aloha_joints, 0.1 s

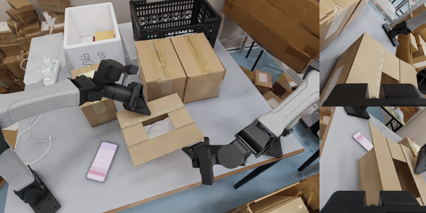R joints 45 94 59 -3 41 -18, -18 -67 149, 42 78 -46, 78 -5 63, 0. L joints -5 101 79 -17 32 -26, 135 33 187, -13 -84 -53, -71 -29 63, 0. Camera -248 83 766, 56 -14 -81, -25 -97 0
[-0.092, 1.766, 1.385, -0.289, 0.553, -0.452, 0.00, 0.787, 1.635, 1.033, -0.052, 0.717, -0.318, 0.00]

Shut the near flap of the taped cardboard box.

[-0.092, 1.785, 1.400, -0.318, 0.550, -0.447, 0.00, 0.784, 1.634, 1.054, -0.066, 0.722, -0.319, 0.00]
